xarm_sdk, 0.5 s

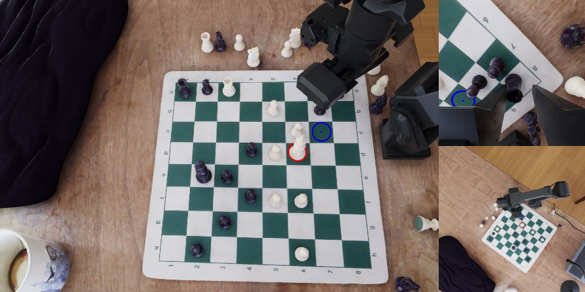R 88 -93 34, 0 0 -100, -73 -68 0, 28. Camera 238 233 578, 9 -36 -93, -100 -3 -8
arm.set_servo_cartesian([88.4, -92.8, 34.4, -179.9, 0.1, -47.0])
arm.set_gripper_position(276)

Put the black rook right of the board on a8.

arm.set_servo_cartesian([92.1, -89.3, 33.3, -179.6, 0.1, -47.1])
arm.set_gripper_position(202)
